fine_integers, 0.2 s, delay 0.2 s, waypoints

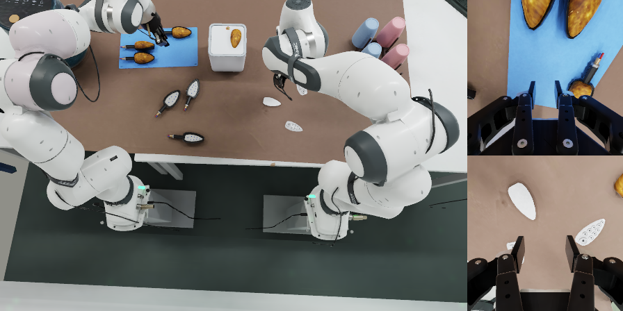R 414 -201 116, -16 -6 -99, 82 -56 -10, 50. L 592 274 80, 4 -22 -97, 95 31 -3, 30. Camera -142 -28 1145, 24 1 -97, 4 -100 0
41381,-20141,11609,-27349,-14667,2652,4996,59154,27410,8028,17447,24025,-2287,2983

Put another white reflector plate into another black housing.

43725,-29090,6619,-30818,-6986,5374,5041,42382,27928,8017,12626,27090,-1074,3005
